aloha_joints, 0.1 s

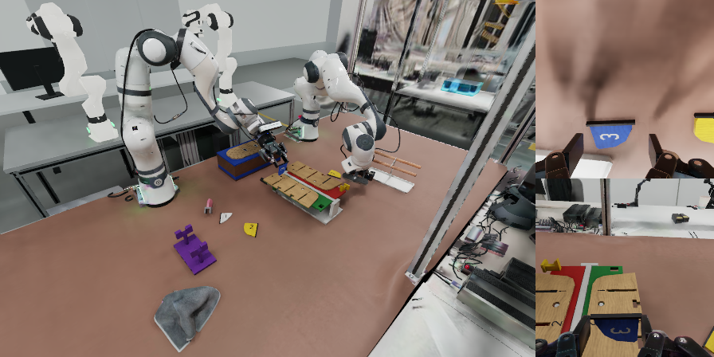R joints 73 9 -5 -134 -85 126 133, 363 -71 197, 85 -1 -53, 2 -100 6, 54. L joints -48 46 22 -93 4 112 39, 532 330 30, -20 49 -85, -94 -35 2, 67. Camera 1050 -716 775, -63 52 -58, 64 77 0
[-0.834, 0.798, 0.382, -1.631, 0.072, 1.962, 0.681, 0.78, 1.271, 0.160, -0.093, -2.335, -1.491, 2.207, 2.318, 0.64]

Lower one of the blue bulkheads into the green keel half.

[-0.827, 0.815, 0.389, -1.611, 0.068, 1.961, 0.660, 0.78, 1.273, 0.173, -0.091, -2.389, -1.613, 2.262, 2.474, 0.51]
